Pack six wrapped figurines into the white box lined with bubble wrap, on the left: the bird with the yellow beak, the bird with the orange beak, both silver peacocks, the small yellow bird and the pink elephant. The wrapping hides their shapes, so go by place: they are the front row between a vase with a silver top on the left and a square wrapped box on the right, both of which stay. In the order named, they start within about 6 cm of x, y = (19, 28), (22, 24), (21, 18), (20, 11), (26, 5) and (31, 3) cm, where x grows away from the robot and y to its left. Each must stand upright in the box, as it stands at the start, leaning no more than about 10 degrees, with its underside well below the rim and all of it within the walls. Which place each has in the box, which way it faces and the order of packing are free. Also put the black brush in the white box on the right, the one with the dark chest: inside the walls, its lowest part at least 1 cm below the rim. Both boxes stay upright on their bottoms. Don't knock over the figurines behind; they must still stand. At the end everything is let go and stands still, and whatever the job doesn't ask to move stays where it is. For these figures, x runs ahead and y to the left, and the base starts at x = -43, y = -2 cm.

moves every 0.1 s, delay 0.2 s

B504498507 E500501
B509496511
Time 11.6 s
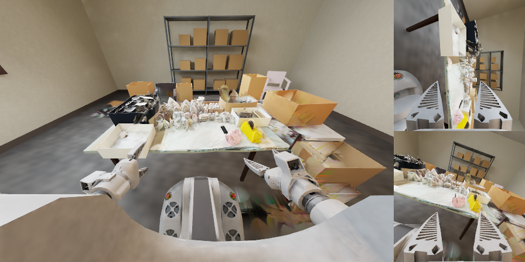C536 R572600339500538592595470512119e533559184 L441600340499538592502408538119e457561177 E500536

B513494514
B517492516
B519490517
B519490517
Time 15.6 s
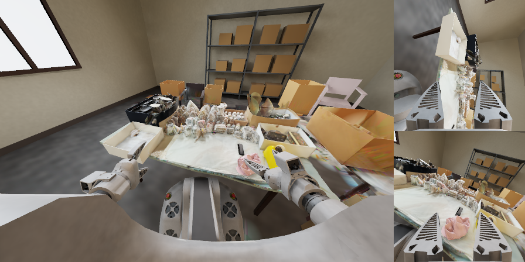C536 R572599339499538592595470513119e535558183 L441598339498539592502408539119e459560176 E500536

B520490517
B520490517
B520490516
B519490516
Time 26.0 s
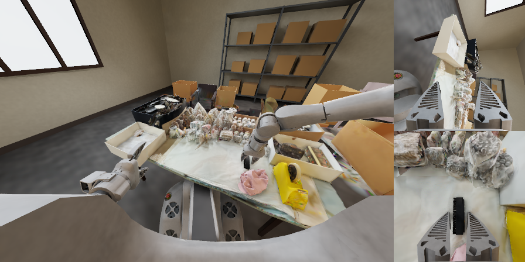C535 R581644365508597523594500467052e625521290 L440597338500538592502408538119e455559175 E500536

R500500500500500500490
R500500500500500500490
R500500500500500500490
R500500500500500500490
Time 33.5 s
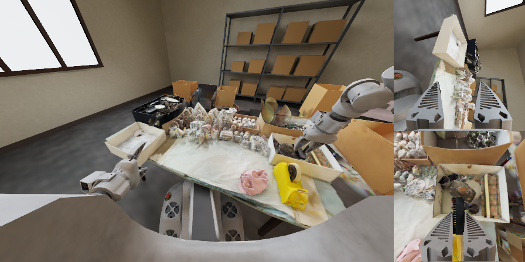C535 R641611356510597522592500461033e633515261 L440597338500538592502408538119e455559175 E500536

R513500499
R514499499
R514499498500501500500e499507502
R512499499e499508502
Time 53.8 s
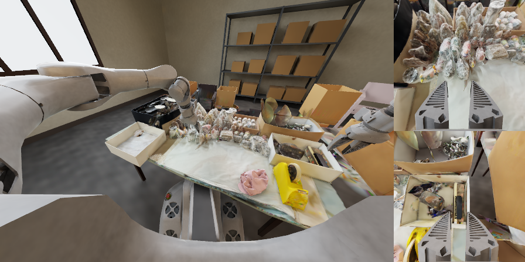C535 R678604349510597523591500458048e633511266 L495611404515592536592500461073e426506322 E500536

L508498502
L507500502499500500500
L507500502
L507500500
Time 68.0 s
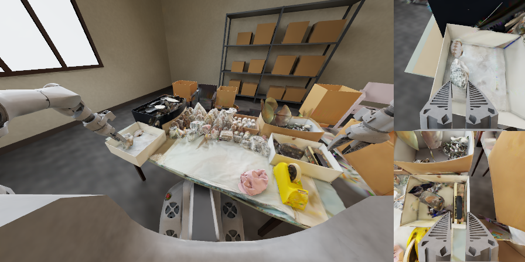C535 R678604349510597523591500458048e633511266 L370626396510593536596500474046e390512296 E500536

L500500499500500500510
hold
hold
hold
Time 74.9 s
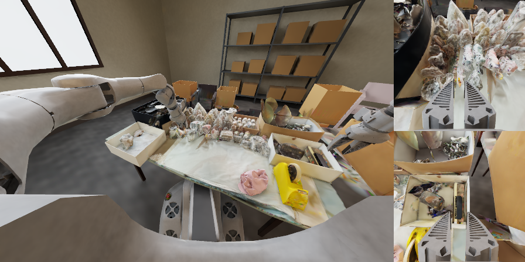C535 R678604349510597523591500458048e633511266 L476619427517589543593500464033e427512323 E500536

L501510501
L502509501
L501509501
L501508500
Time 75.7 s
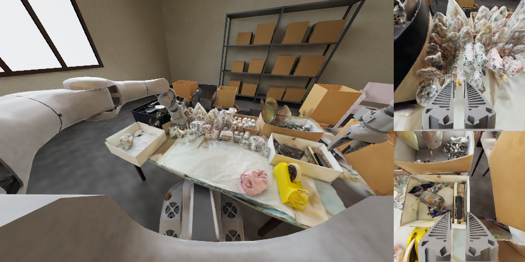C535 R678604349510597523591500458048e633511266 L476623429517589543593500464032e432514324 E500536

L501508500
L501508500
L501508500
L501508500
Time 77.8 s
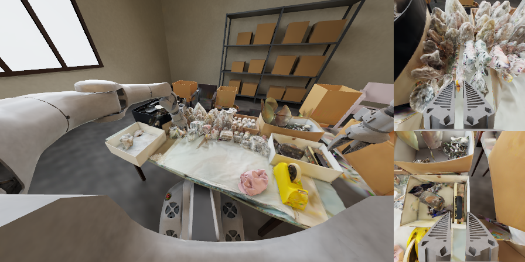C535 R678604349510597523591500458048e633511266 L477628431516589543593500464023e436516325 E500536

L501499500500500499488
L501499500500500500493
L502499500500500500493
L501499500500500500493
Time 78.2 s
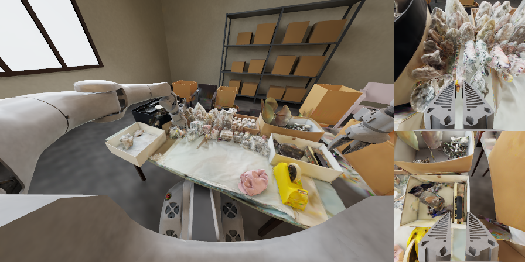C535 R678604349510597523591500458048e633511266 L477628431516589543593500464020e436516325 E500536

hold
L498496499e497498499
L493485495499499499490e486493497
L487470489499498499490e473486493
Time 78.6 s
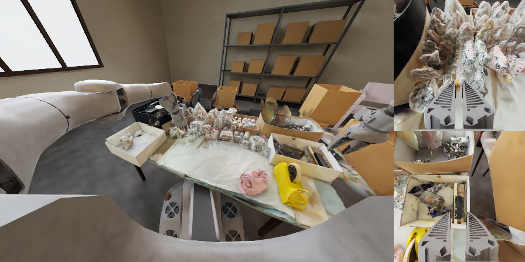C535 R678604349510597523591500458048e633511266 L477627430517589543593500464020e433515325 E500536

L480457484499497499490e462480488
L476448479e457478483
L473445475500500501490e457478479
L473449474501502503490e461481478
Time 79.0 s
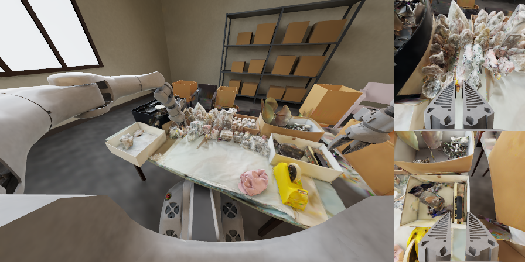C535 R678604349510597523591500458048e633511266 L474614425518589542594497466020e424510322 E500536

L477459478502502503490e469485479
L484475485e480491486
L491489494e492496494
L496497498
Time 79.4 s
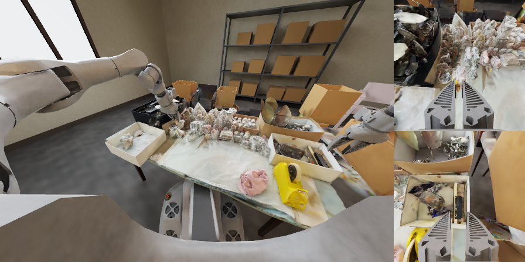C535 R678604349510597523591500458048e633511266 L465595415517589543593499464020e411503314 E500536

L498500499
L498500499
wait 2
L493501498e496500497
L477501492500501500490e483501488
L457500484501501499490e468503474
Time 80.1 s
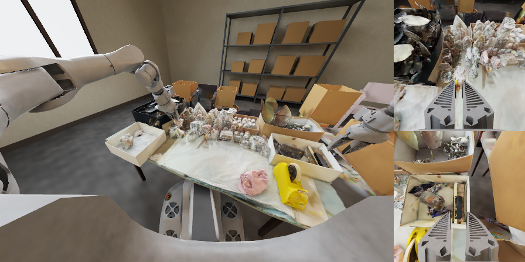C535 R678604349510597523591500458049e633511266 L464594414517589543593499464020e407503312 E500536

L439501475e458504461
L429503465500500499490e456504452
L427503458499500500490e459503446
L433503455e467502447
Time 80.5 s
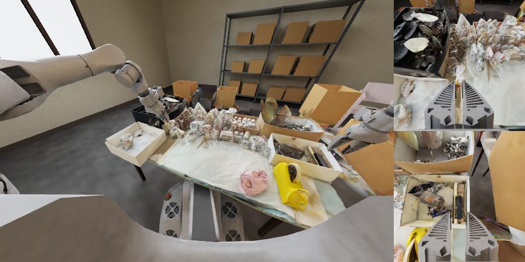C535 R678604349510597523591500458049e633511266 L447593407519588544593499462020e396503301 E500536

L447503460498499502490e477501455
L465502473e487500471
L485502488e495500487
L496501497
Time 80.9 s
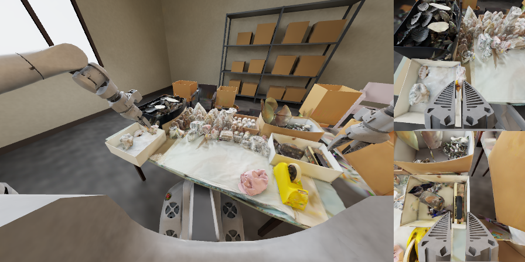C535 R678604349510597523591500458049e633511266 L423594392517589542593500462020e384504283 E500536

hold
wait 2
L498501501e499501498
L492502504501499499490e499501498
L484502507e499501496
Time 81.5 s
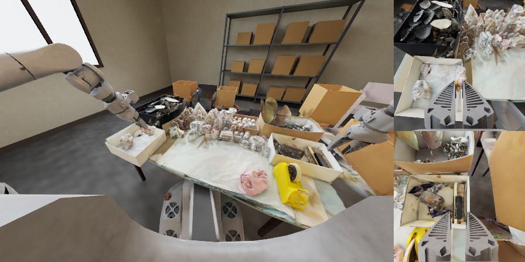C535 R678604349510597523591500458049e633511266 L421594390517589542593500463020e383504281 E500536

L475502511502498499490e498501496
L471502511502498498490e498501495
L465503509e498501494
L462503506501499499490e498501494
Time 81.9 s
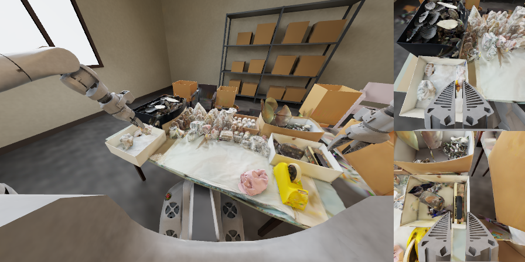C535 R678604349510597523591500458049e633511266 L413595393517588544593500464020e383504280 E500536

L462504501e497501493
L462505496500501500490e497501493
L464504493499502501490e498501494
L470502492e499501496
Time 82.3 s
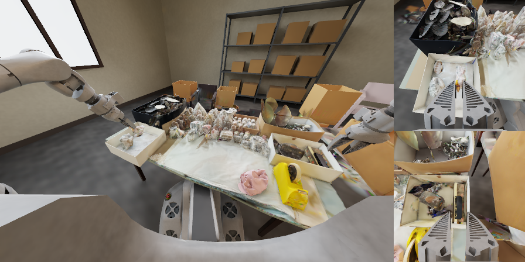C535 R678604349510597523591500458049e633511266 L398596394518588544593500464020e382505278 E500536

L478503492499501500490e499500497
L486503494e500500499
L495498500e500500501
L498498501
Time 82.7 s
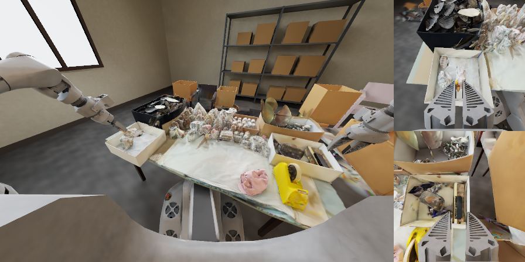C535 R678604349510597523591500458049e633511266 L386598390518589542593500462020e381505276 E500536

L499499502
hold
hold
hold
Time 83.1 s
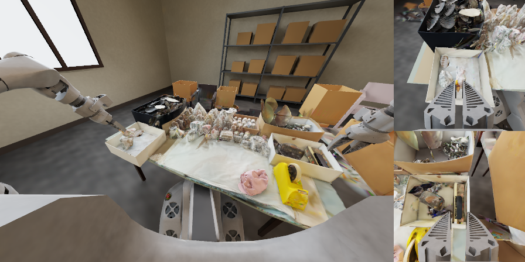C535 R678604349510597523591500458049e633511266 L386598390518589542593500462020e381505276 E500536

hold
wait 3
L500516501499500501490e501504504
L501552501499501502490e501514508
L502579499500500502490e501522509
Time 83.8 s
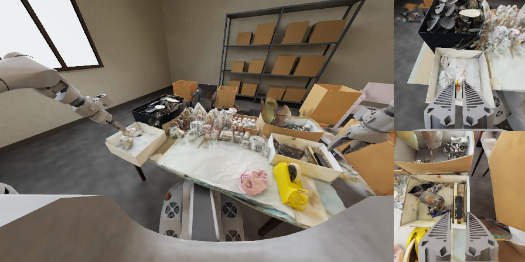C535 R678604349510597523591500458049e633511266 L386599391517589542593500462020e381506276 E500536

L500571493e501519506
L499535494e500509502
L500509498
hold
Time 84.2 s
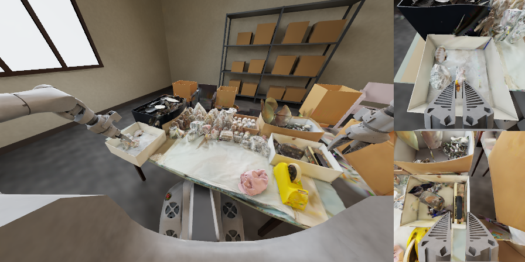C535 R678604349510597523591500458049e633511266 L386622391516589542592502462020e382512279 E500536

hold
hold
hold
hold
hold
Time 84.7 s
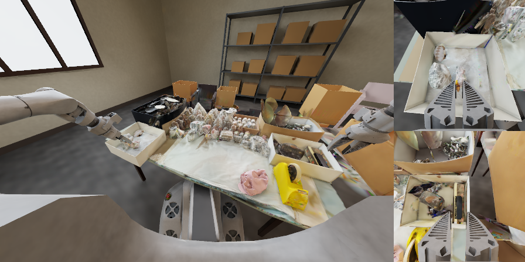C535 R678604349510597523591500458049e633511266 L386624390515589542592502462020e382512279 E500536

L500500500500500500515
L500499500500500500515
L500499500500500500511
hold
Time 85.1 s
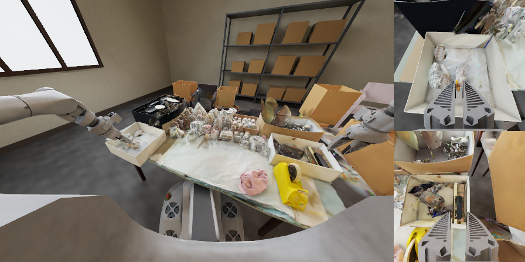C535 R678604349510597523591500458049e633511266 L386624391515589542592502462027e382512279 E500536

hold
hold
L500497500e499500498
L501491499e499501495
L500487493e498502492
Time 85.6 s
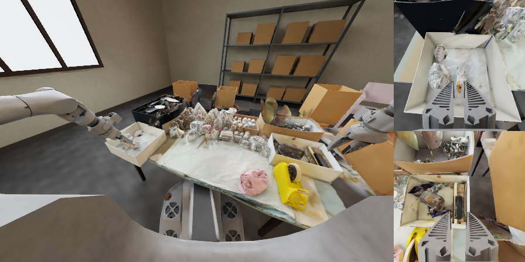C535 R678604349510597523591500458049e633511266 L386622392516589543593502462032e381512279 E500536

L498486488e498502491
L495486486497501500500e498503491
L494488487e498503492
L496498487e499502495
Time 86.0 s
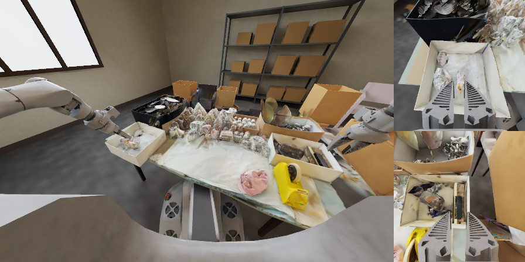C535 R678604349510597523591500458049e633511266 L386613392516588544592503462032e381512276 E500536

L498504491e499501497
L499503496
L499502497
L499502498
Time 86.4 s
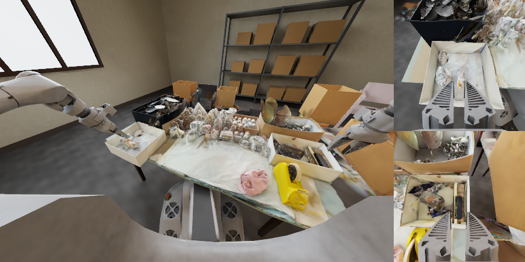C535 R678604349510597523591500458049e633511266 L385610389516589543592502461032e380513274 E500536

L499502498
L499502498
hold
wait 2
L508500505e501502504
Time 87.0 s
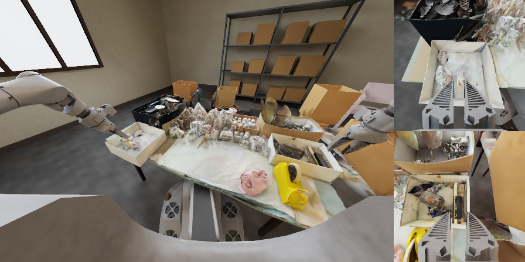C535 R678604349510597523591500458049e633511266 L385611388516589542592502461032e381513276 E500536

L531501518501499500500e504507516
L560502530e509512529
L582504529499502499500e514516539
L588500523498505499500e518516541
L578498513498506500500e518513535
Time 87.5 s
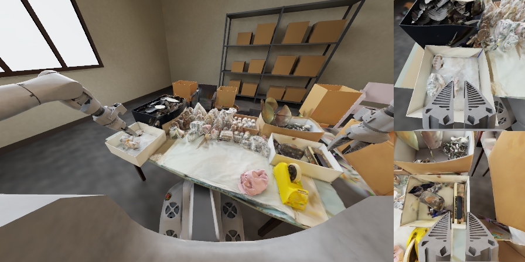C535 R678604349510597523591500458049e633511266 L400611396515589543593502463032e383516281 E500536

L553497506499505501500e513508523
L524498502e507503511
L507498501
L502498501
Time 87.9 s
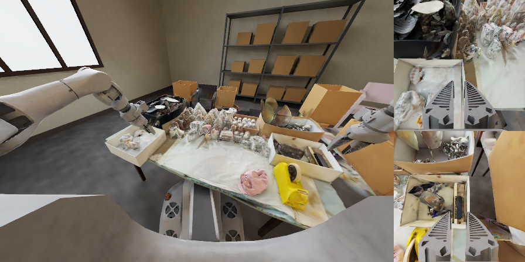C535 R678604349510597523591500458049e633511266 L425611400517590540590501457032e388520293 E500536

L502498501
L502498501
L501498501
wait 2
L509502503e504501506
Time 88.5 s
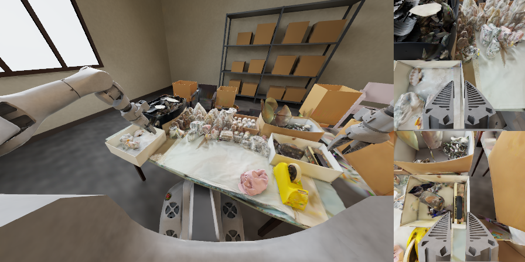C535 R678604349510597523591500458049e633511266 L426611401517590540590502457032e389521294 E500536

L530504512499500498500e513504518
L556505522499501497500e525507533
L580505527499502497500e538507543
L594503525499503498500e548504546
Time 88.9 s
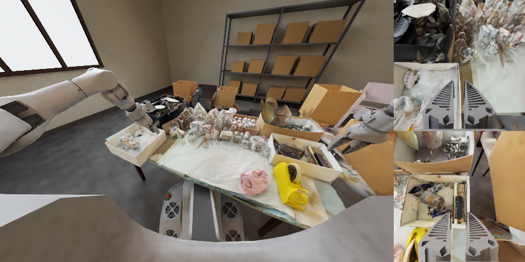C535 R678604349510597523591500458049e633511266 L433612404518590539590500457032e393521298 E500536

L596499519499504500500e554499543
L589496513500505501500e554496536
L572493507500504502500e546494526
L546494504e531495515
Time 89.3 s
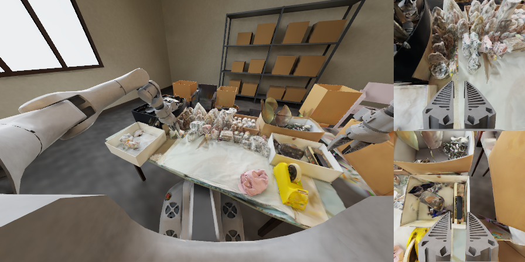C535 R678604349510597523591500458049e633511266 L472614412521591536588498453032e412523315 E500536

L520496502e513497506
L504499502
L500499502
L500499502
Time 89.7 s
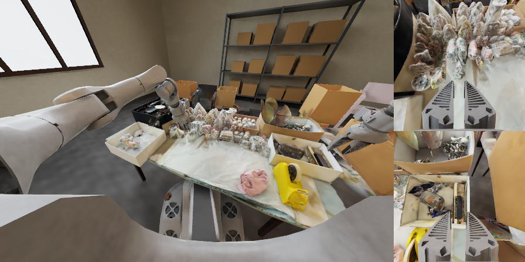C535 R678604349510597523591500458049e633511266 L484613412520591535587499451032e422521321 E500536

L500500502
L500500502
hold
hold
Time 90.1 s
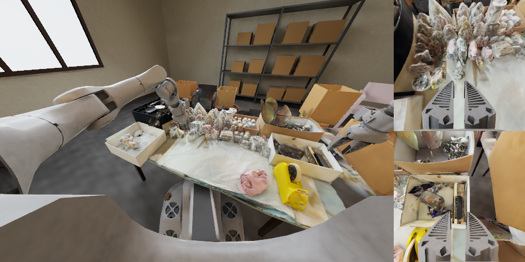C535 R678604349510597523591500458049e633511266 L484613412520591535587499451032e422521321 E500536

hold
L501505503500500501540
L502511505500500501540
L505512506501500500524
L504510505501500500507e505490502
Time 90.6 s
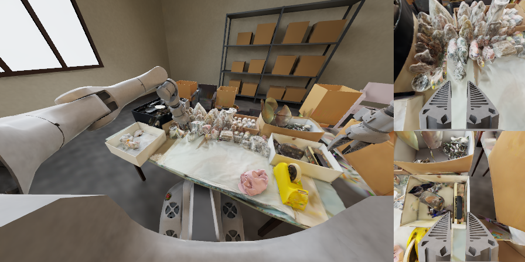C535 R678604349510597523591500458049e633511266 L484615413519592535588500452059e423521321 E500536

L503513503e507488503
L502502511
L502506508
L503509505
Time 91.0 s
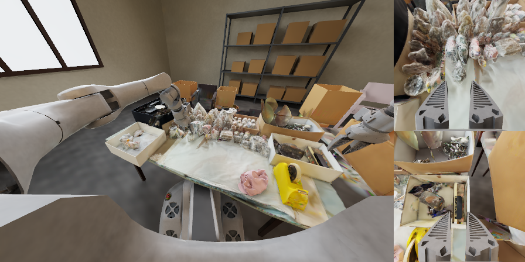C535 R678604349510597523591500458049e633511266 L485620415519591536588501452074e426519322 E500536

L503506503
L503506502e507493502
L502508502e508492502
L504500507
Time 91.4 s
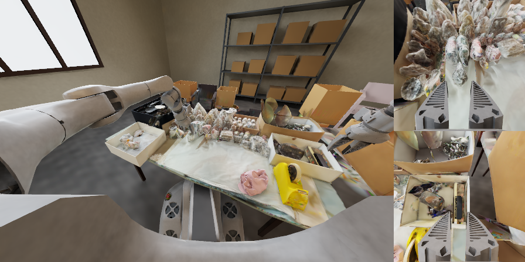C535 R678604349510597523591500458049e633511266 L485625416518592535587501451074e428519323 E500536

L504502504
L503505502
L502505502
L502505501
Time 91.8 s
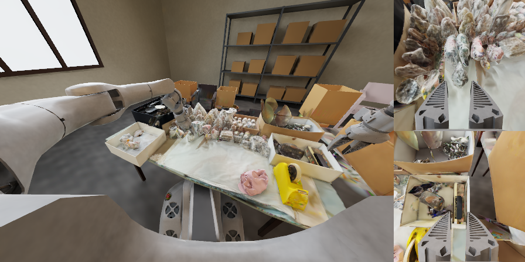C535 R678604349510597523591500458049e633511266 L486625418519591536588501452074e430518324 E500536

L501506501
L501506501
L502506500e506496501
L502506500e506496501
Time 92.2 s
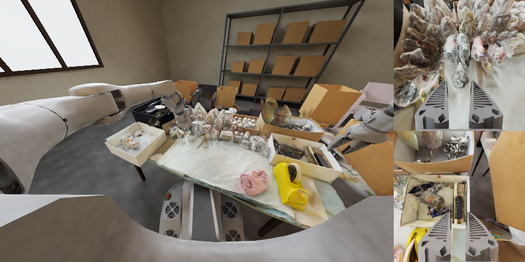C535 R678604349510597523591500458049e633511266 L487627419519591536588501452074e432518324 E500536

L504499504
L503502503
L502504502
L502505502
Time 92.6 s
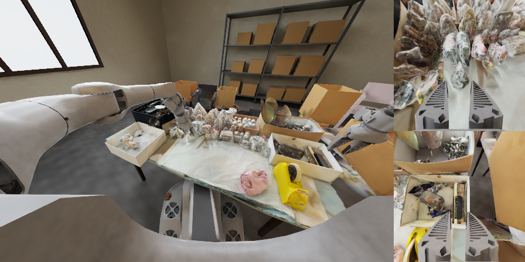C535 R678604349510597523591500458049e633511266 L487629420519591536588501452074e434517325 E500536

L501505501
L501504500
L501503499
L501502499
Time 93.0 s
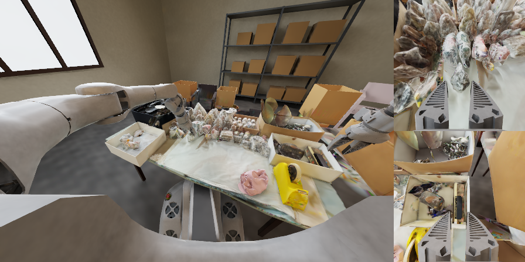C535 R678604349510597523591500458049e633511266 L488630420519591536588501452074e435518325 E500536

L500502499
L500502499
hold
hold
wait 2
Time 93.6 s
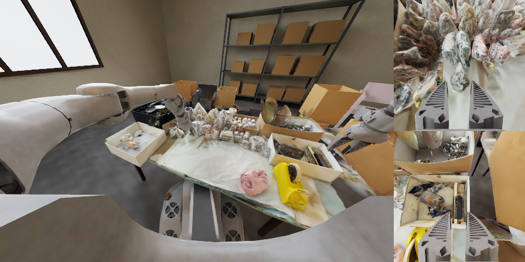C535 R678604349510597523591500458049e633511266 L488631420519591536588501452074e436518325 E500536

hold
L500500500500500500493
L500499500500500500493
L500499500500500500485
L500499500500500500485
L500499500500500500485
L500499500500500500485
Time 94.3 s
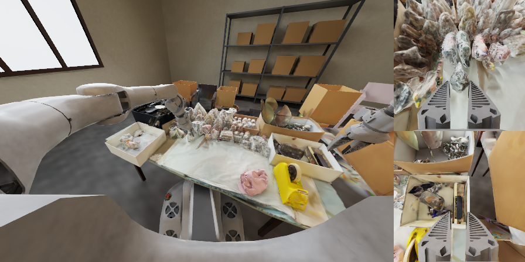C535 R678604349510597523591500458049e633511266 L488631420519591536588501452058e436518325 E500536

L500499500500500500485
L500499500500500500485
L500499500500500500493
L496494498499499499493e494497499
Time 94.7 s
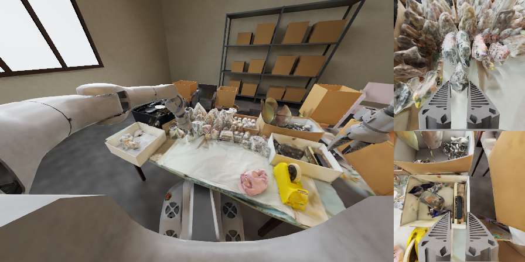C535 R678604349510597523591500458049e633511266 L488631420519591536588501452054e435518325 E500536

L487478492499498499493e478490495
L476457484499498499490e459482488
L465442478e448477481
L460438474e447477475
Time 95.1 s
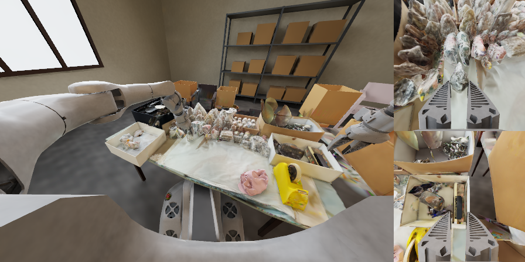C535 R678604349510597523591500458049e633511266 L485625417520592535588499453054e430515323 E500536

L462446476502501502490e455480475
L472464483e470487481
L486484493e487494491
L495496499
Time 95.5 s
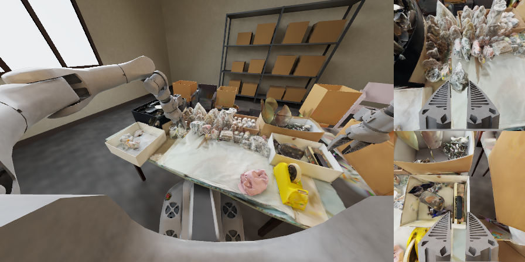C535 R678604349510597523591500458049e633511266 L472602407519591536588500452054e412508316 E500536

L500499499
hold
hold
hold
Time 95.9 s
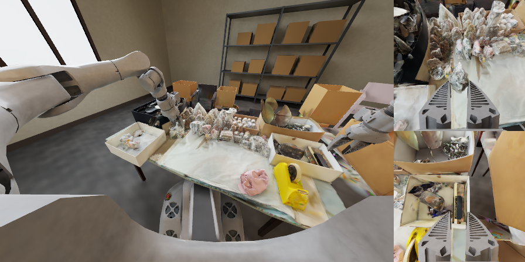C535 R678604349510597523591500458049e633511266 L471601406519591536588500452054e409507314 E500536

L494500500e496500497
L480500499500499499490e488501491
L461501498501498498490e476502482
L442503494501496498490e467502473
L428503488501495499490e463502465
